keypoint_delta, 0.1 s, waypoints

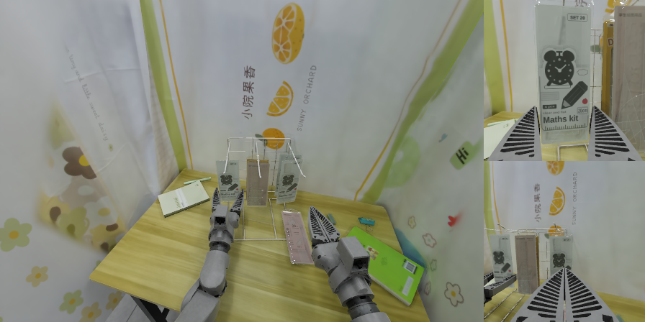R 217 472 399, -11 0 99, 99 0 11, 0. L -48 565 580, 8 -3 100, 100 0 -8, 97. Base. Camera 673, 0 58 82, 100 0 0

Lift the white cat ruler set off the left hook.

R500499500500501501500501501 L500499492495500500504500499 B500501500
